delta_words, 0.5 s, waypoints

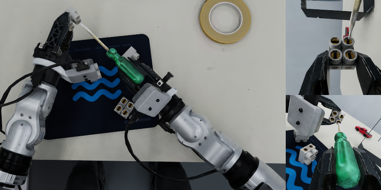R -6 628 143, -71 8 70, 63 -37 68, 23. L -123 629 232, 30 8 95, 1 100 -8, 32. Camera 728, 4 99 14, 100 -4 0

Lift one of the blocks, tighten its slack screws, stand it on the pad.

R left 11 down 1 away 8 tipnear 10 tipleft 9 close 23 L right 1 tipaway 0 close 32
